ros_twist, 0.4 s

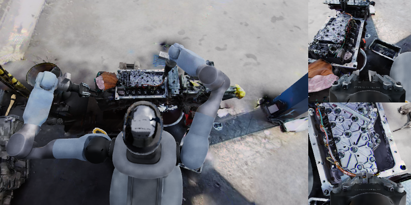R 601 -71 694, 4 20 -98, 98 -20 0, 11. L 385 351 773, 16 -69 -71, -97 -23 0, 23. Camera -182 -42 1813, 46 2 -89, 7 -100 1

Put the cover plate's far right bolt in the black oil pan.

right_twist: {linear: {x: 0.001, y: 0.001, z: 0.071}, angular: {x: 0.00, y: 0.00, z: 0.00}}
right_gripper: {position: 0.000}
left_twist: {linear: {x: 0.000, y: 0.000, z: 0.000}, angular: {x: 0.00, y: 0.00, z: 0.00}}
left_gripper: {position: 0.024}
